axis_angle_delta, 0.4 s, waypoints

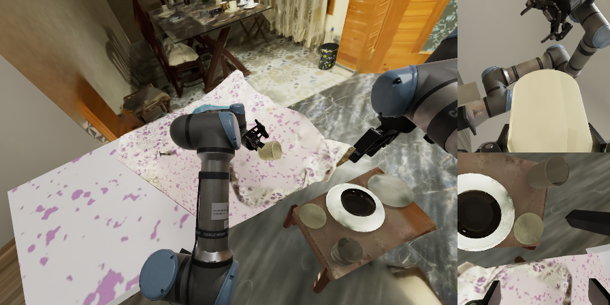R 478 -121 313, -30 31 -90, -73 54 42, 87. L 513 166 200, -57 -74 35, 1 42 91, 74. Camera 70 2 785, 51 41 -75, 41 -89 -20

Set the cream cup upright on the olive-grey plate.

right position: 5.3 18.9 -4.8; rotation: 0.80 -0.30 0.52 18.6; gripper: 8.8
left rotation: -0.80 -0.12 0.59 0.1; gripper: 3.4
